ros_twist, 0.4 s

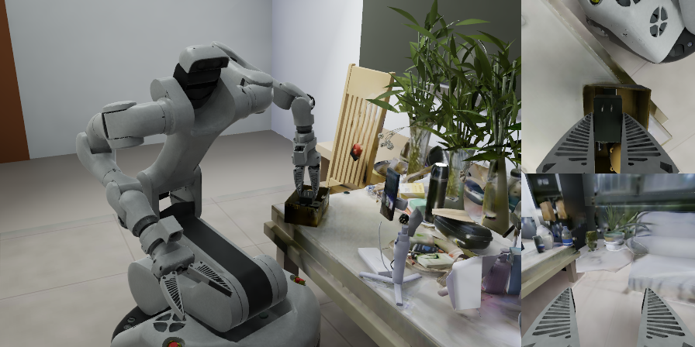R 336 -267 174, 93 -2 -38, -2 -100 0, 119. L -53 497 111, 5 7 -100, -88 -48 -8, 46. Base. Camera 1150 -855 846, -69 64 -34, 68 73 0

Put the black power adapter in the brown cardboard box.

right_twist: {linear: {x: 0.000, y: 0.000, z: 0.000}, angular: {x: 0.00, y: 0.00, z: 0.00}}
right_gripper: {position: 0.119}
left_twist: {linear: {x: 0.000, y: -0.003, z: -0.046}, angular: {x: 0.00, y: 0.00, z: 0.00}}
left_gripper: {position: 0.041}
cmd_vel: {linear: {x: 0.000, y: 0.000}, angular: {z: 0.000}}
